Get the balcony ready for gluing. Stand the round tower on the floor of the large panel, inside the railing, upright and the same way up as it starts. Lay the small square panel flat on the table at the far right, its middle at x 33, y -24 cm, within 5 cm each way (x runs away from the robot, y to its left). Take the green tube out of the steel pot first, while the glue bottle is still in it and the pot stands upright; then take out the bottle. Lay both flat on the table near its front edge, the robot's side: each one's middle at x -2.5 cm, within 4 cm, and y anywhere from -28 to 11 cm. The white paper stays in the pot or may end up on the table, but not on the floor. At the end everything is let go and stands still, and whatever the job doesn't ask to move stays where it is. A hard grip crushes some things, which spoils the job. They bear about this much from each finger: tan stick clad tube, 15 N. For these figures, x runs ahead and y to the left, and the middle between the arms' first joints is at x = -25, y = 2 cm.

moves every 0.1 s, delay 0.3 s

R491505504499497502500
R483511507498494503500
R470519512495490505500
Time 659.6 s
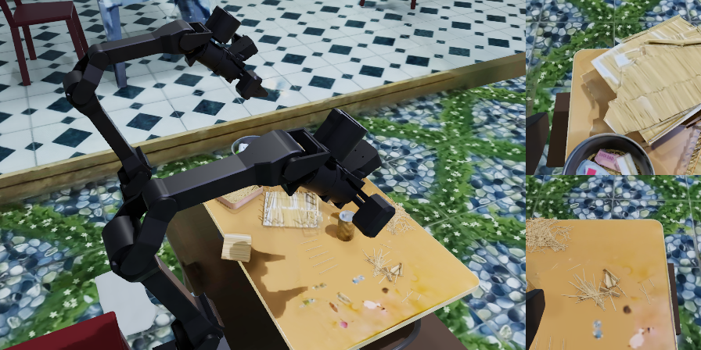C538 R551639410568565533545499411087 L498641522567566534545501410086

R461524515494486506500
R451529520493481508500
R446533521491479509500
R442535523491476509500
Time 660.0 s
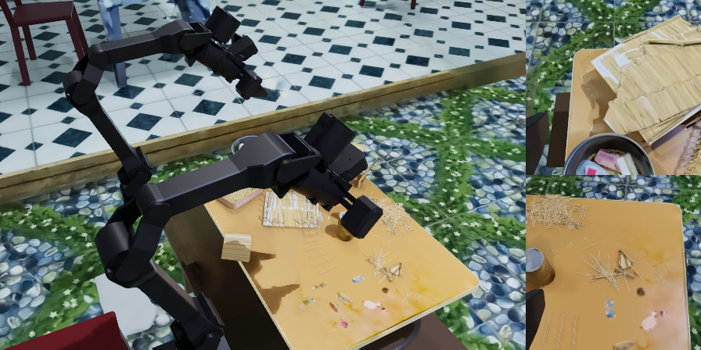C538 R540646414559571538557497418087 L498641522567566534545501410086

R442535523490474508500
R442535523490472507500
R441534523490471506500
R442534522490470506500
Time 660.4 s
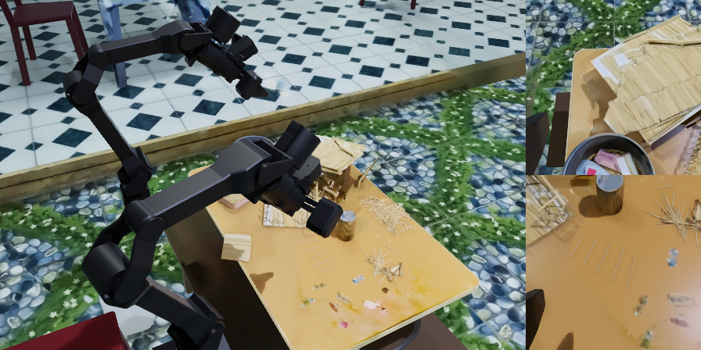C538 R518659423537582544580496440087 L498641522567566534545501410086

R444533521489470505500
R455535519490475504500
R465536518492480503500
R480535514495489502500
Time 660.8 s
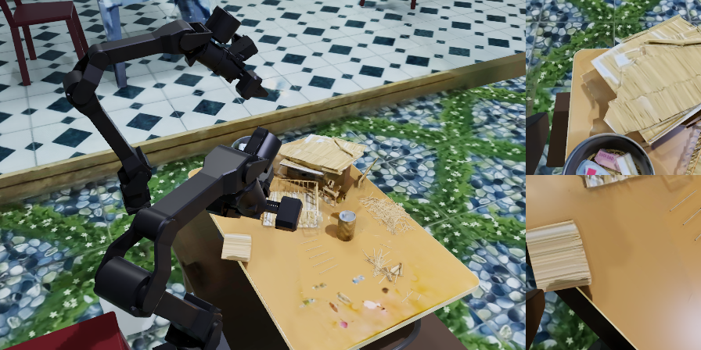C538 R494673431511590541598498478087 L498641522567566534545501410086

R488532512498494501500
R496524509
R498517506
R500508503
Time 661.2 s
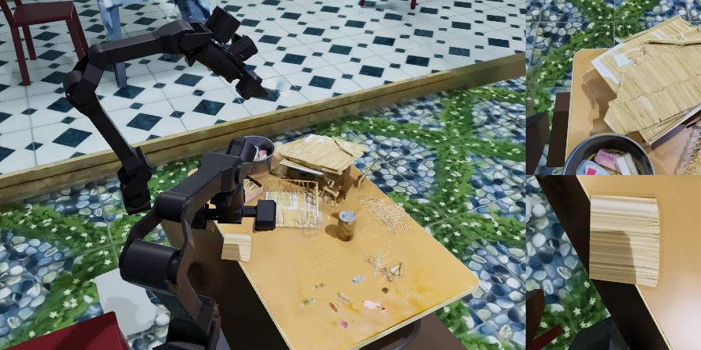C538 R484686437501594535600500498087 L498641522567566534545501410086

R500503501
hold
hold
R503507505500501499500
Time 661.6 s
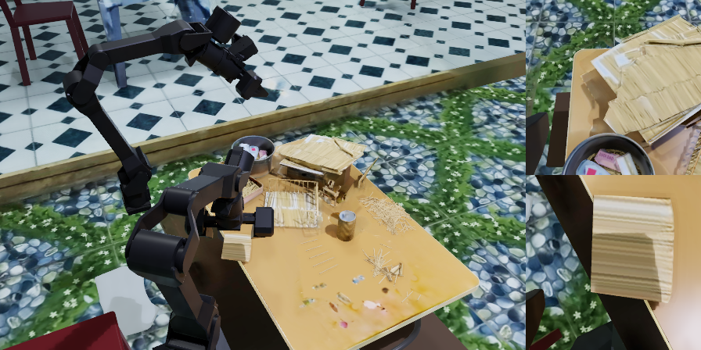C538 R484691439501594535600500498087 L498641522567566534545501410086

R505515510501502499500
R506522513
R506525514500502500500
R505523513
R503520511
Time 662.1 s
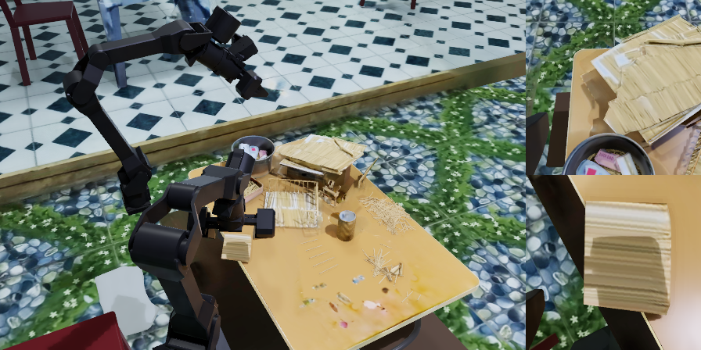C538 R485696442503593536600499497087 L498641522567566534545501410086

R502517508
R501515506
R500508503
R500503501
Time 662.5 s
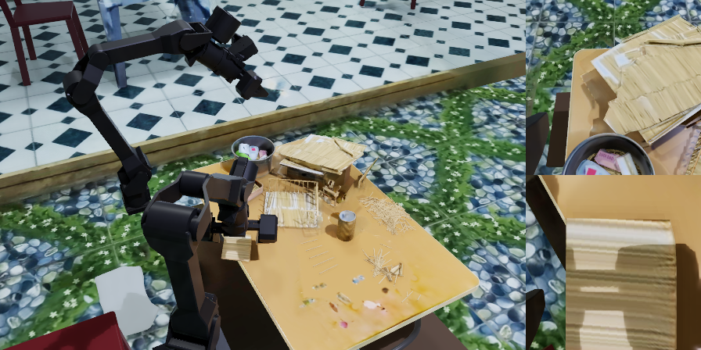C538 R487704446503593536600499495087 L498641522567566534545501410086

hold
hold
hold
hold
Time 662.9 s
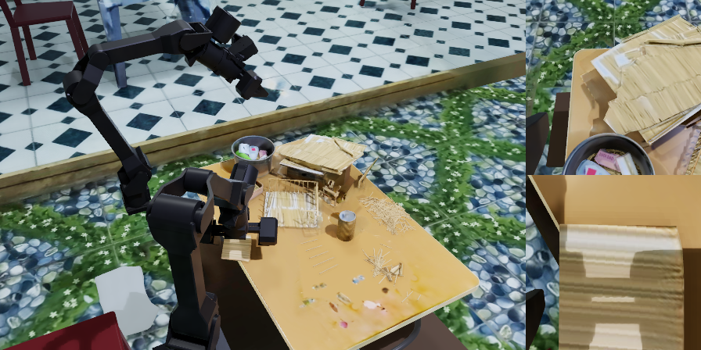C538 R486706447503593535600499496087 L498641522567566534545501410086

R500501499
R500503500
R500505500
R500505500
R500505500
R500500500
R500500500
R500499501
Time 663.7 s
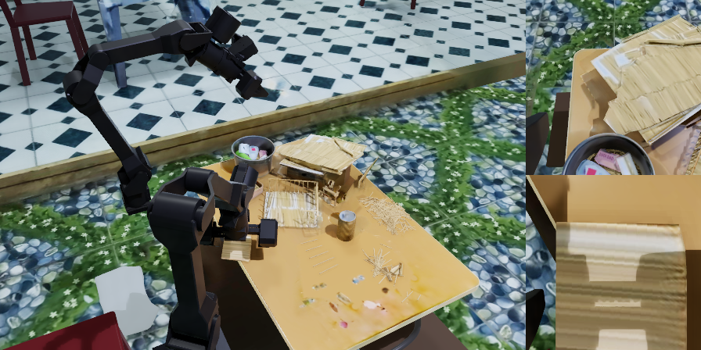C538 R487707447503593536600498495086 L498641522567566534545501410086

R500499499
hold
hold
hold
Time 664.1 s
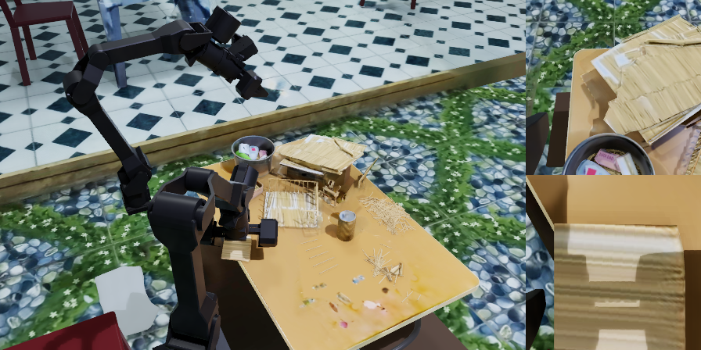C538 R487707447503593535600499495086 L498641522567566534545501410086

R500500500501500500495
R500500500501500500495
R500500500500500500492
R499500500500500500492
R500500500500500500492
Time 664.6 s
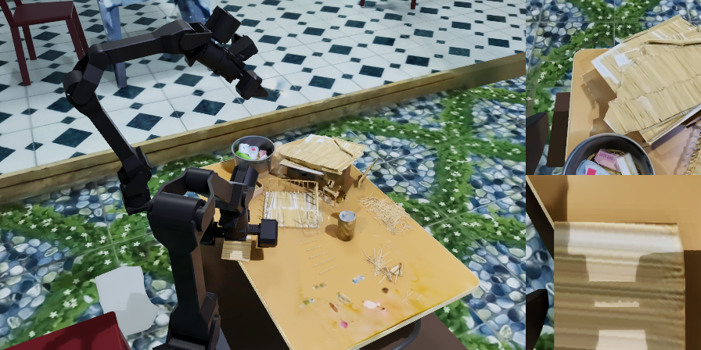C538 R487707447503593536600499495079 L498641522567566534545501410086

R500500500500500500492
R500499501500500500492
R500500500500500500492
R500500500500500500492
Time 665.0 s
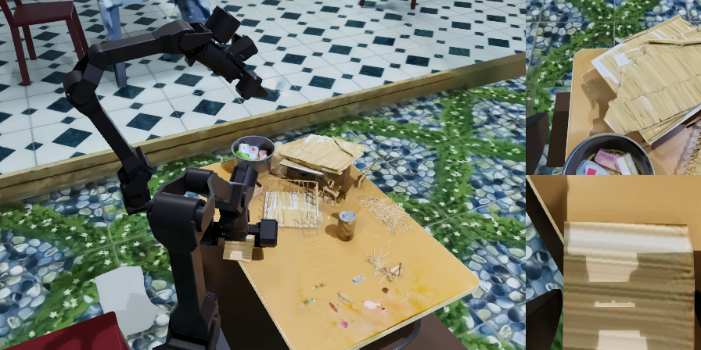C538 R487707447503593536600499495067 L498641522567566534545501410086

R500500499500500500492
R500500500500500500495
R500500500500500500495
R500500500500500500506
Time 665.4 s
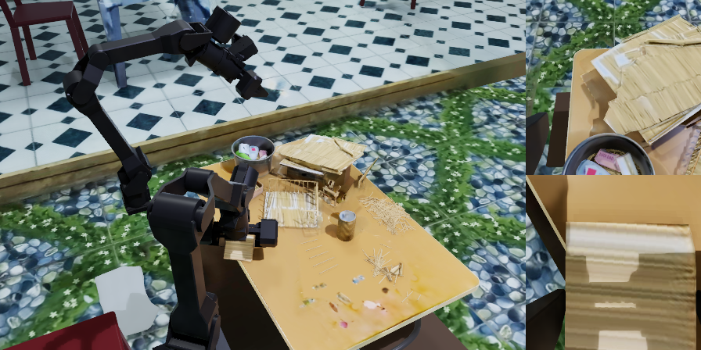C538 R487707447503593536600499495064 L498641522567566534545501410086

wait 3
R501489500500501500500
R503479500500502500500
R509465498500506500500
R515458495500509500500
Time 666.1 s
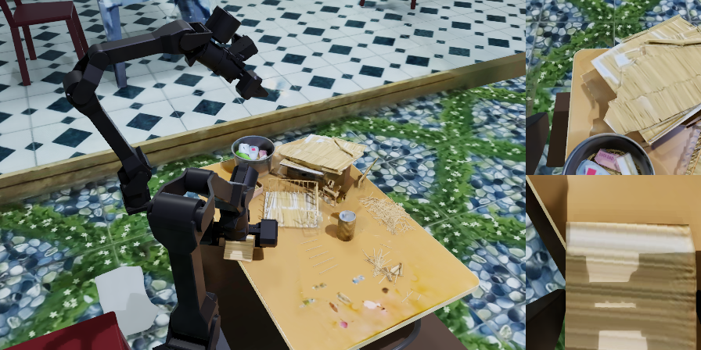C538 R487706447503593536600499495064 L498641522567566534545501410086

R529463489500514499500
R539473483500518499500
R553485476501525500500
R561493472501528500500
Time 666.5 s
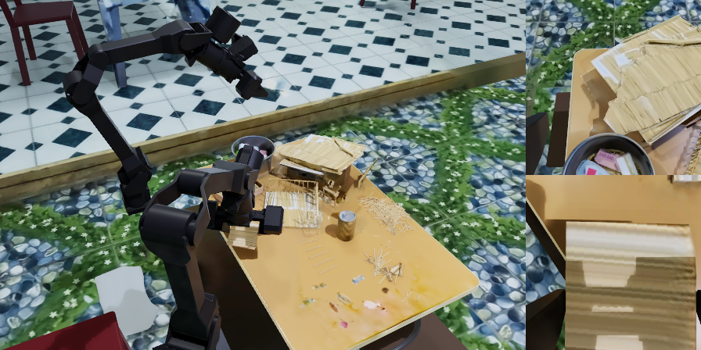C538 R493692445507593535599499484064 L498641522567566534545501410086

R566498471500529500500
R566498472500528500500
R567499476501526500500
R569499479501524499500
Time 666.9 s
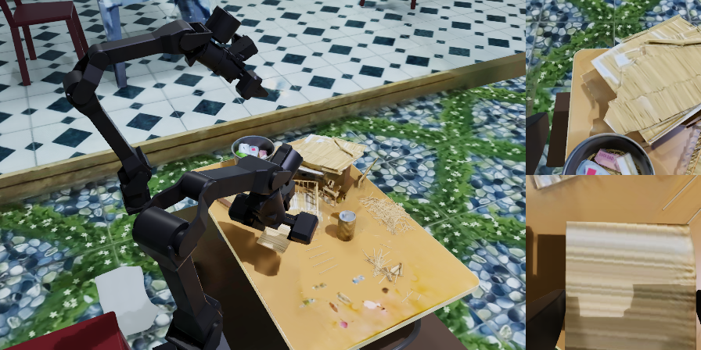C538 R516688435520593530586498449064 L498641522567566534545501410086

R570501487500521499500
R571501493500519500500
R571502501501515500500
R571502505501512500500
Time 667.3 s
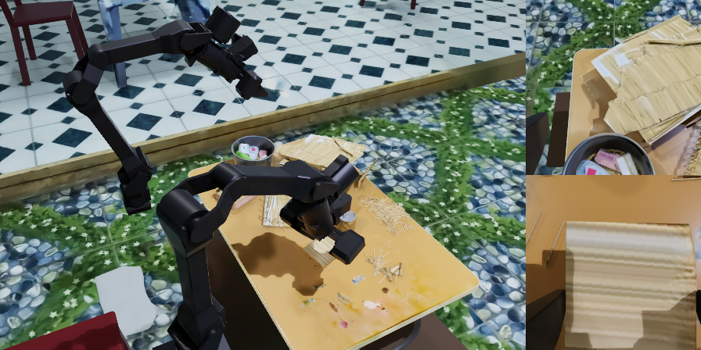C538 R544688428529593522564498423064 L498641522567566534545501410086

R570503509500511499500
R570504511500510499500
R561513507500507499500
R554520503500505500500
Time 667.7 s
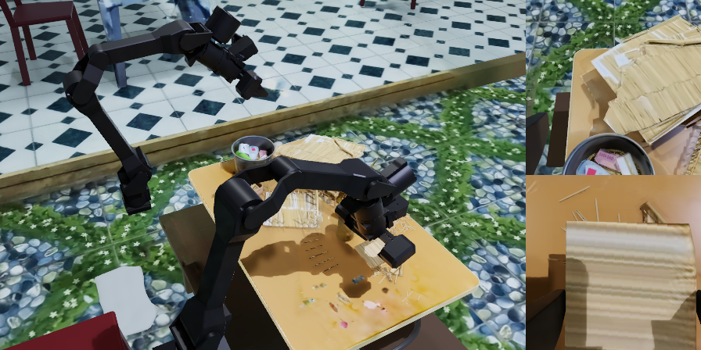C538 R572690430533593517549499413064 L498641522567566534545501410086

R540527499
R531527497
R520522497
R515516498
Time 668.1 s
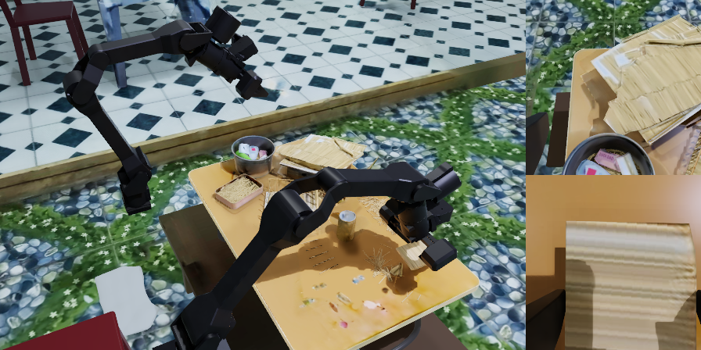C538 R594698431534593513541498409064 L498641522567566534545501410086

R507511500
R503510500
R500506501
hold
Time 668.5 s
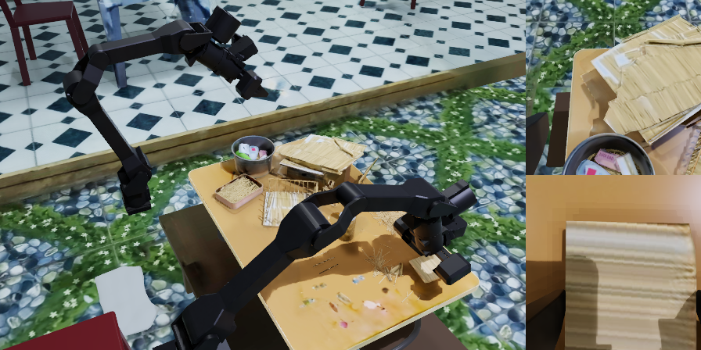C538 R600706430534593513541498409064 L498641522567566534545501410086

hold
hold
R500500500500499500523
R500499500500499500523
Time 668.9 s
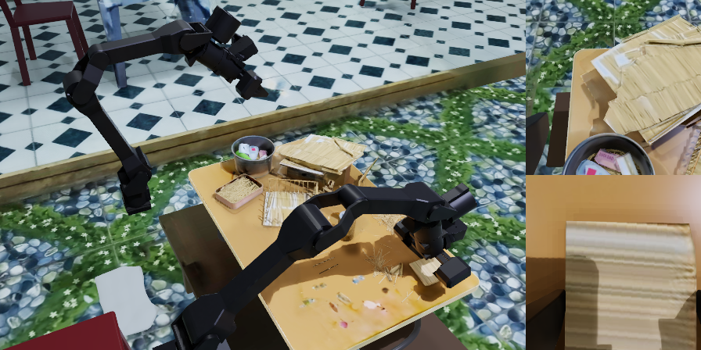C538 R600707431534593513541498409064 L498641522567566534545501410086

R500500500500500500514
hold
hold
hold
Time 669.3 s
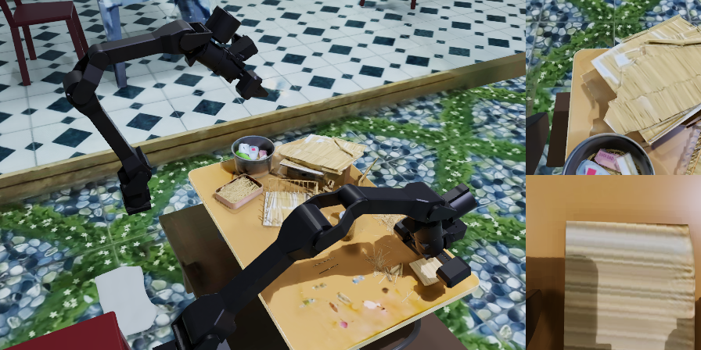C538 R600707431534593514542498409087 L498641522567566534545501410086

hold
R496490498
R492479497
R481463497500499500495
R473454498500498500495
R459459507502492499500
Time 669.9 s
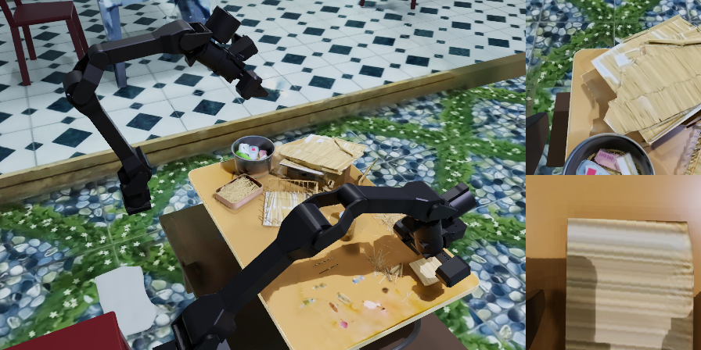C538 R598703430533593514542498409086 L498641522567566534545501410086

R450466516503486497500
R440481527503480496491
R437488533503478496492
R440493533503478497500
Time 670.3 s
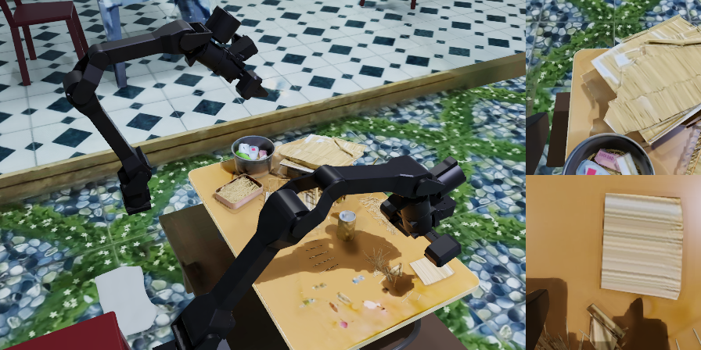C538 R584687432533592519551499414081 L498641522567566534545501410086

R445493530503480497500
R456494523502483497494
R463496520502486497495
R474497513502490498500
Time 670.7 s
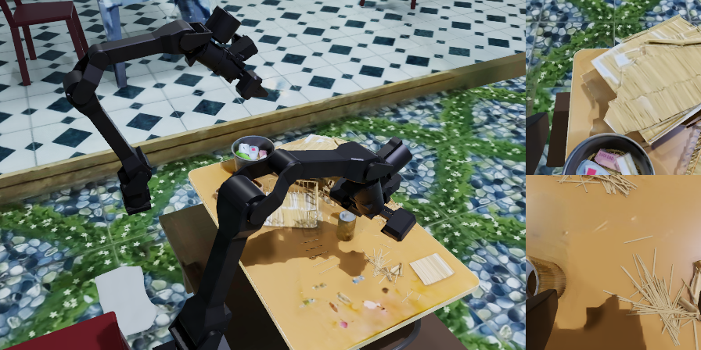C538 R560682445530590533574500433072 L498641522567566534545501410086

R482497510501493499500
R492498505500496500500
R497499501
hold
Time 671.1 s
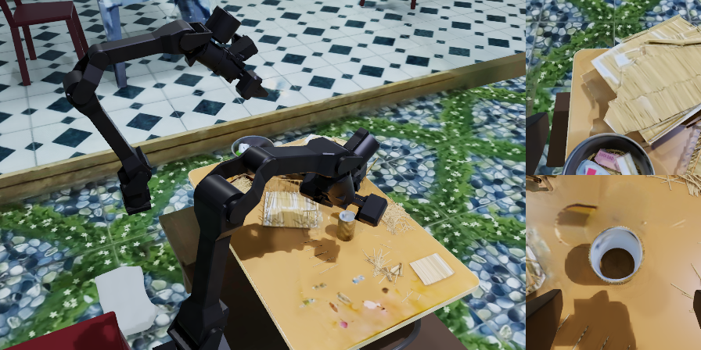C538 R548681451527588540583500445066 L498641522567566534545501410086

hold
hold
hold
R504509503500501499500
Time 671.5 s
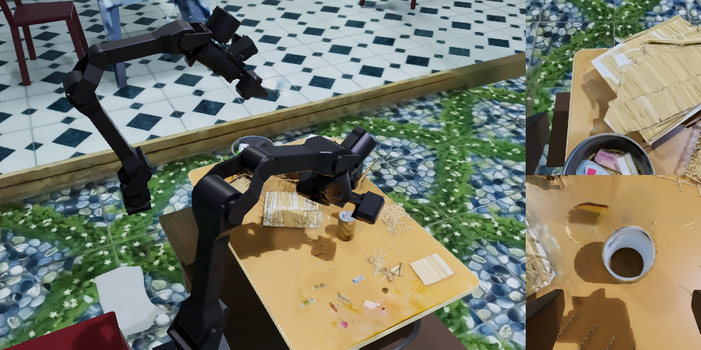C538 R547681451526588540584500446066 L498641522567566534545501410086

R508519506
R509526509500502500494
R509526510500501500494
R509525510500501500495
R508525511
R507521509
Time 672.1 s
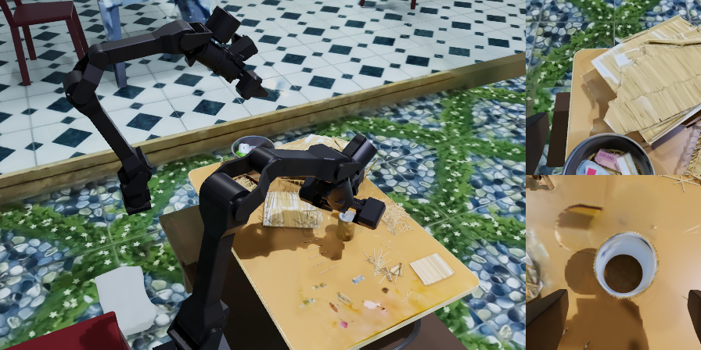C538 R550689454527588540583499445058 L498641522567566534545501410086

R506516508
R504507505
R501503501
hold
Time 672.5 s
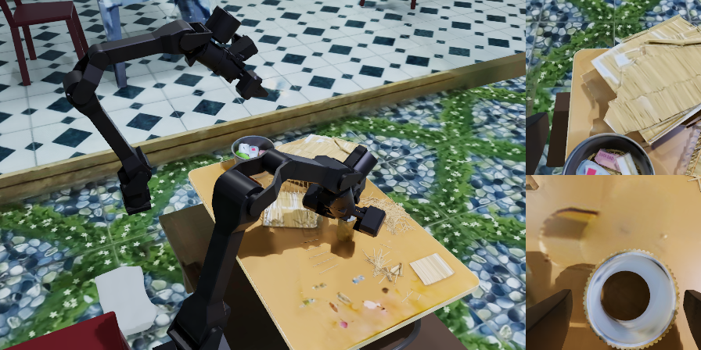C538 R553698458527588539583499445056 L498641522567566534545501410086

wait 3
R501500500500500500495
R500500500500500500495
R500500500500500500495
R500500500500500500495
